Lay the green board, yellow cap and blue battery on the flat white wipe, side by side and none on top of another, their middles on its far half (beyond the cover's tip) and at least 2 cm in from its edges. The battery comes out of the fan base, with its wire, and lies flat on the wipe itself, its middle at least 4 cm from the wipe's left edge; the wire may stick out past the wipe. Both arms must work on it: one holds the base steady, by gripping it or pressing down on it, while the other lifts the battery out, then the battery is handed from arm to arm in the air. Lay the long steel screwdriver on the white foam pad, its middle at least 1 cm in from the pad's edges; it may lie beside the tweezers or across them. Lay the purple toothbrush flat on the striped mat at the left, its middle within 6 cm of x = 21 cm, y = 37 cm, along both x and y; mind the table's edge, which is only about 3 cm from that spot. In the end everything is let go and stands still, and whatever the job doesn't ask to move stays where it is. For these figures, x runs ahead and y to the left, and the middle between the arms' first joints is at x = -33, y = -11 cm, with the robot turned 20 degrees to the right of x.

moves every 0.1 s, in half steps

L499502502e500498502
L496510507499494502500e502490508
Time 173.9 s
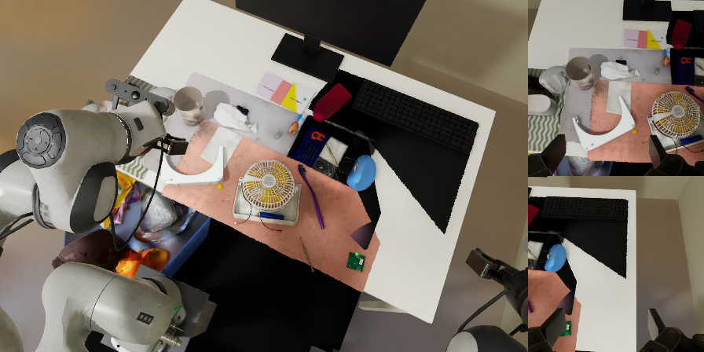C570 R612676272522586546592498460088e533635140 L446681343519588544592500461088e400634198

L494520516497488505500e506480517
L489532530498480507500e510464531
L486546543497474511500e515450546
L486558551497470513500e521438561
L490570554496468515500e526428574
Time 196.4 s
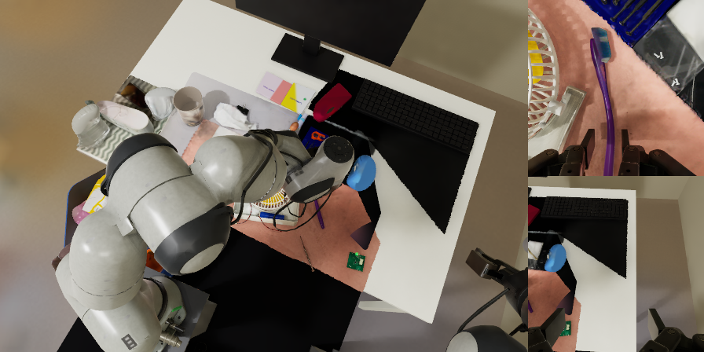C570 R612676272522586546592498460088e533635140 L539771333500600500596500526032e464626289

L504526507
L504520509
L504518509
L504516509
L506516507
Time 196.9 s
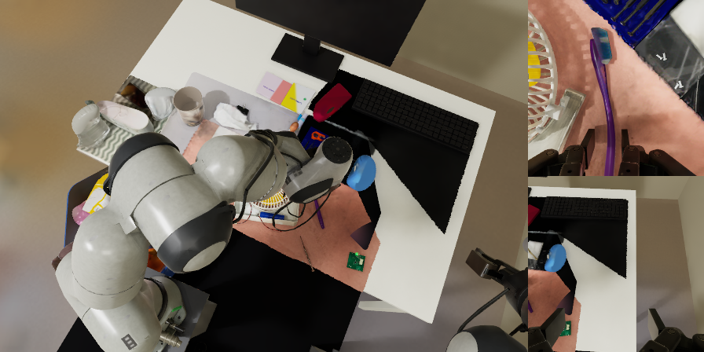C570 R612676272522586546592498460088e533635140 L539773333500600500596500527032e464627290

L507512504
L507508502
L506502501
hold
hold
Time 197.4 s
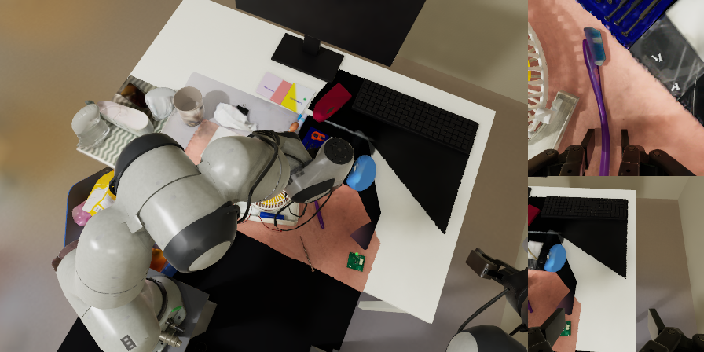C570 R612676272522586546592498460088e533635140 L540774334500600500597500526032e466628290

hold
hold
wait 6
L496500499498500500468
L496500499498500500468
L496500499498500500470
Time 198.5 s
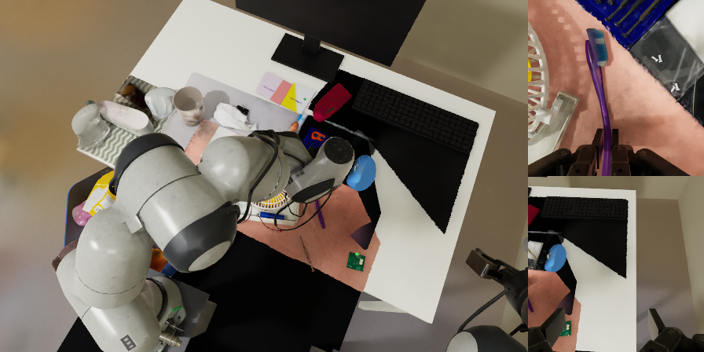C570 R612676272522586546592498460088e533635140 L540774334500600501596500526011e466628290

L498500499498500500488
L498500499498500500490
L498500499498500500490
L498500499498500500490
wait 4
L499462496
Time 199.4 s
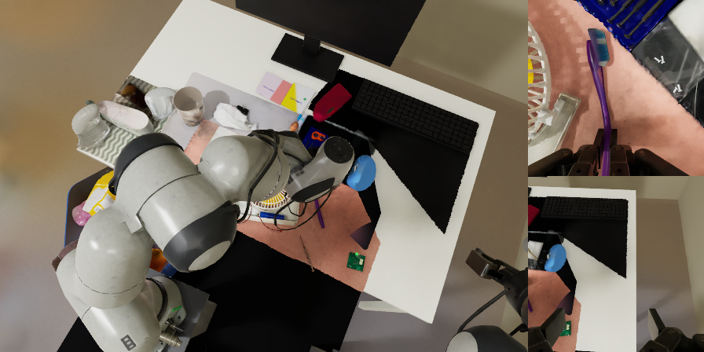C570 R612676272522586546592498460088e533635140 L539774334499600500596501527010e466628290

L501422496
L503384497
L505352497
L505338495
L502338493
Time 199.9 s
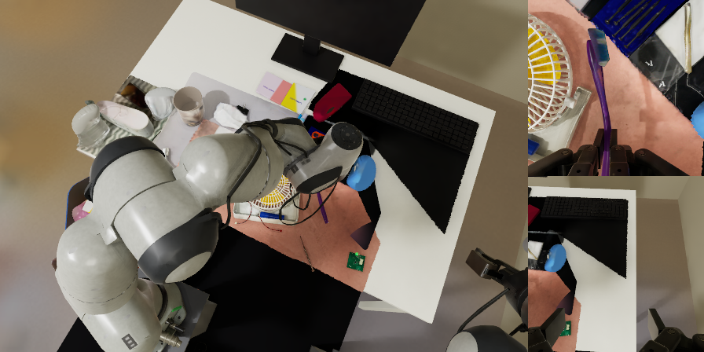C570 R612676272522586546592498460088e533635140 L539757335498600499596503528010e459621285

L500344492
L502350491
L502354493
L504356493
L505394495501502494490
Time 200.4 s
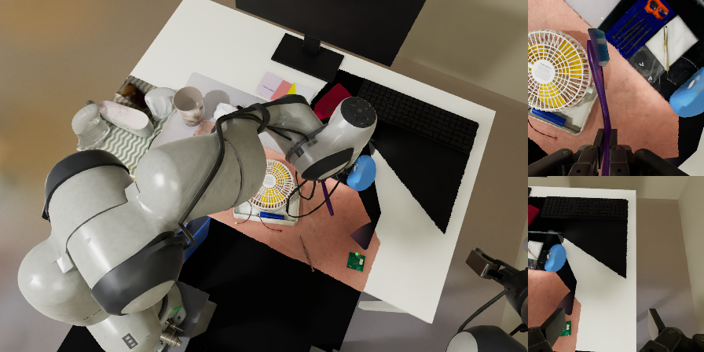C570 R612676272522586546592498460088e533635140 L539731334497600500596503528010e450614277

L507432494501502494490
L507468494
L506486492
L506490492
L506490492
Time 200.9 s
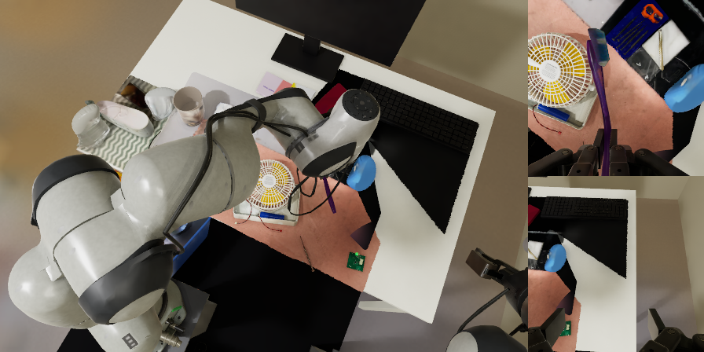C570 R612676272522586546592498460088e533635140 L539727334498600500596502527010e448612275

L505490495
L503490497
L502490500
L500492502
L500494502
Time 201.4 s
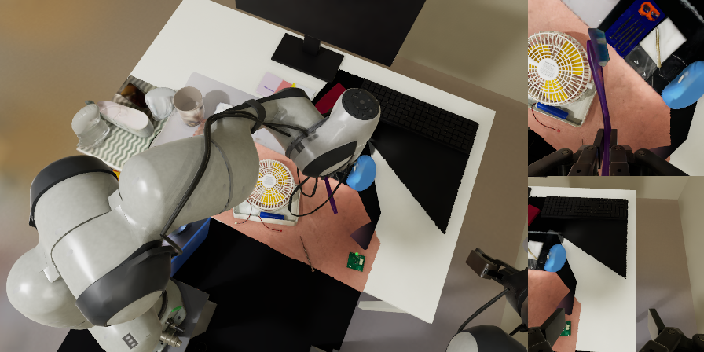C570 R612676272522586546592498460088e533635140 L540725334500600499596501527010e447612274

hold
hold
L498504499
L498504499
hold
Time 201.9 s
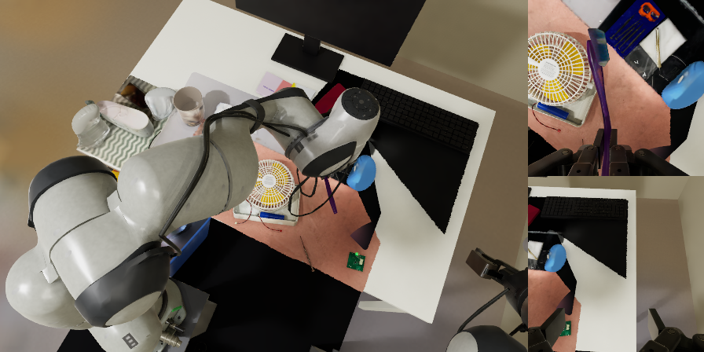C570 R612676272522586546592498460088e533635140 L539725334500600500596500527010e447612274

hold
hold
hold
hold
L484502518500498500490e497500503
L436512567500488502490e486498510
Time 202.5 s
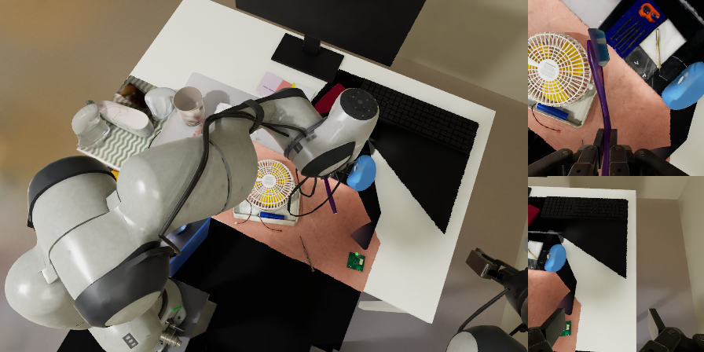C570 R612676272522586546592498460088e533635140 L538725335500600500596500527010e446612275

L360524635500476502490e470496520
L268538695502464501490e449494527
L302530657502470501490e455494519
L240536658500462502490e444492516
L181540637500454502490e432490508
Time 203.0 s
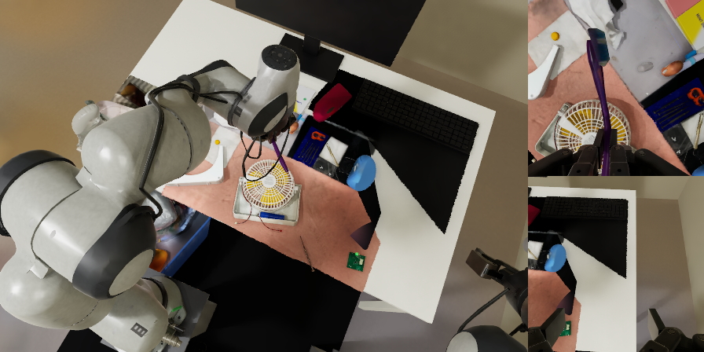C570 R612676272522586546592498460088e533635140 L505731363499600500590501544010e439611279

L251530594500464502490e447492503
L187536576500456500490e436490497
L297522535500470500490e459492492
L236528515500462500490e447492486
L188534486502454500490e439490478
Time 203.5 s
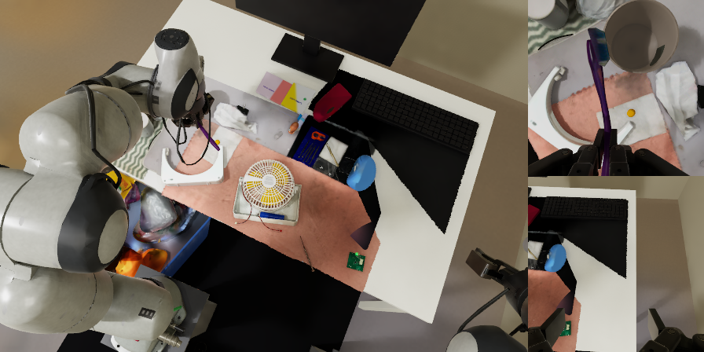C570 R612676272522586546592498460088e533635140 L446738379498600500573501568010e427610280

L252528480502464500490e452492481
L234530448501462498490e450492473
L263526424500462498490e457492467
L292524415500464498490e461494468
L347516428501472498490e473494472
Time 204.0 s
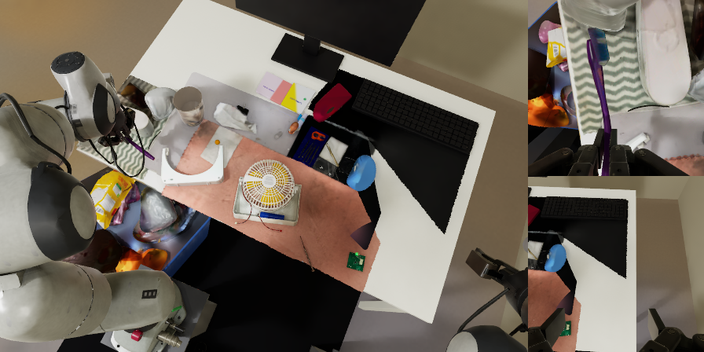C570 R612676272522586546592498460088e533635140 L398745370499600499555501584010e418609276

L422506457502484500490e485496481
L480498484
L509494502
L512494507
L510494508
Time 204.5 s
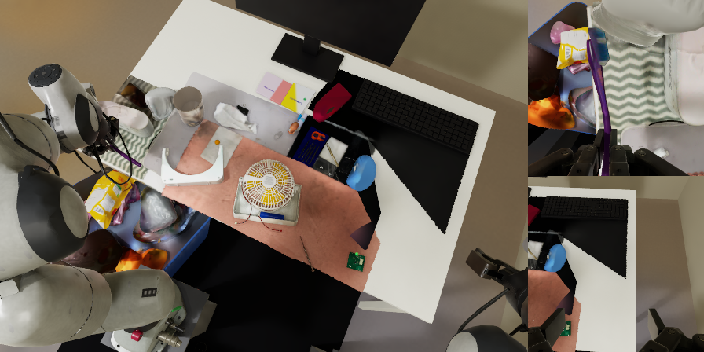C570 R612676272522586546592498460088e533635140 L387746364500600500549500587010e416608274

L506496507
L501496504
L497498503
L494498501
L494498501
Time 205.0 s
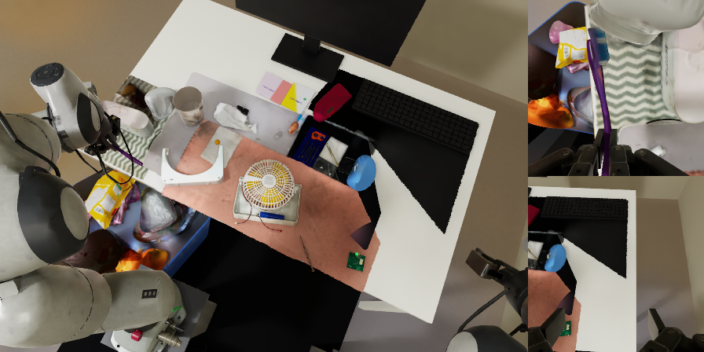C570 R612676272522586546592498460088e533635140 L389746364500600500549500587010e416608274

L496498501
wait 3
L498530500
L498562500
L498568500
L498594499
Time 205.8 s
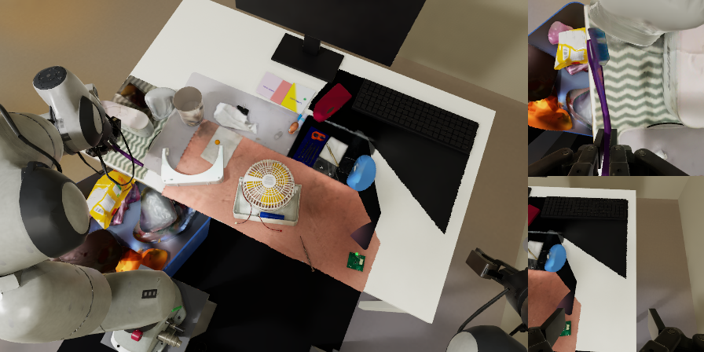C570 R612676272522586546592498460088e533635140 L388749365499600501549500587010e416609277

L500608500
L500596502
L502602501
L502604501
L503590503
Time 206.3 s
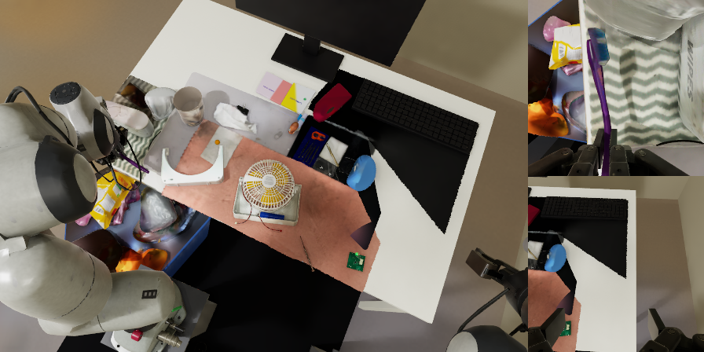C570 R612676272522586546592498460088e533635140 L388764364499600500547500588010e415613288

L503578503499506496490
L503568505499506496490
L502548508
L499534506
L498524507
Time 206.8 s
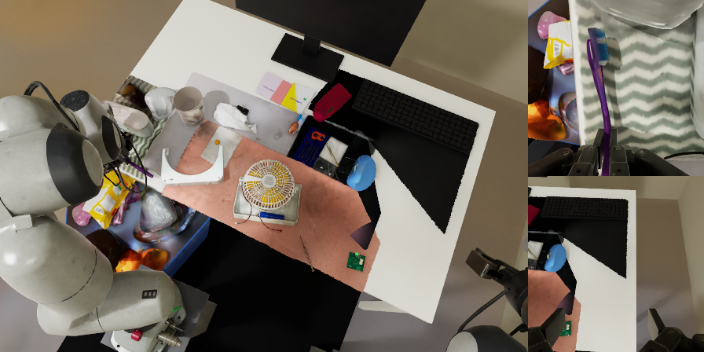C570 R612676272522586546592498460088e533635140 L388771364499600500548501588010e414616295

L497520505
L499520504
L499520502
L499518502500502498516
L497516503500502498516
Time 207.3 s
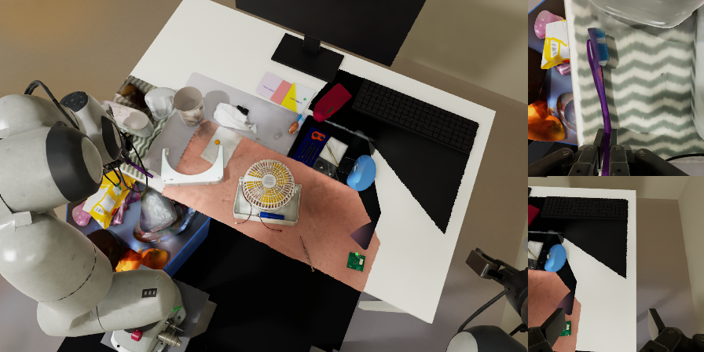C570 R612676272522586546592498460088e533635140 L388773364500600500549500587015e414617296

L499510502500500500516
L500504502500500500505
hold
L502496500
L502494500
L501496498
L501496498
L501496498
L501496498
L501470498
L501446496
